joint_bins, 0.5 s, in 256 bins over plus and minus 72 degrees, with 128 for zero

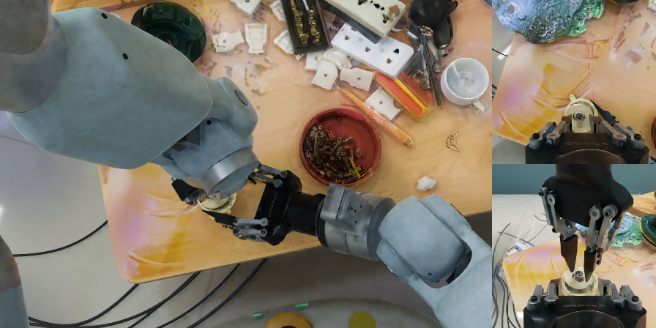R joints -75 72 6 97 -8 -10 -30, 336 46 23, 45 72 -53, 85 -53 0, 52. L joints -43 -91 124 -100 157 -10 -25, 337 48 43, 0 0 -100, 33 -94 0, 26. Camera 124 53 1061, 23 -5 -97, -22 -98 0

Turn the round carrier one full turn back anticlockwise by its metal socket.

128 128 128 128 128 128 128 97 130 131 125 129 132 127 125 0
